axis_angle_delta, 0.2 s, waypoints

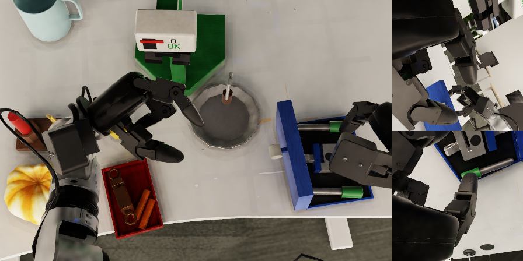R 252 -221 59, 2 34 -94, 100 -7 0, 51, tips 1 51 133, -2 113 128, -44 44 62. L 263 31 212, -58 -78 -24, -57 60 -57, 39, tips 15 -57 131, 14 -102 134, -33 -36 59. Camera 65 55 777, 34 -6 -94, -18 -98 0

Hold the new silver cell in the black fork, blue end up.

right position: 0.0 1.0 -2.3; rotation: 0.12 0.00 -0.99 4.1; gripper: 5.7; thumb: 0.0 0.0 0.0; index: 0.0 0.0 0.0; middle: 0.0 0.0 0.0
left position: 0.0 0.0 0.0; gripper: 4.4; thumb: 0.0 0.0 0.0; index: 0.0 0.0 0.0
